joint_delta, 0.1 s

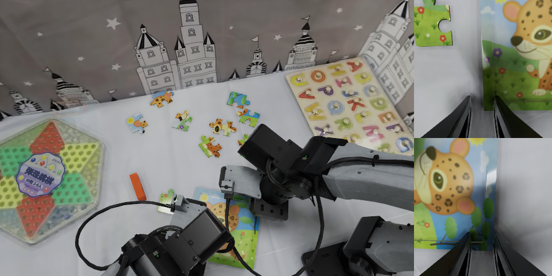R joints 38 74 31 -35 -9 -28, 156 -74 18, 7 25 -96, 92 -39 -4, 28. L joints -64 58 23 -43 -11 -36, 103 93 20, 27 -10 -96, -45 -89 -3, 27. Camera 7 67 684, 43 -11 -90, -25 -97 0

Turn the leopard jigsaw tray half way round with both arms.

R515519523498533533499 L478479477543469465499
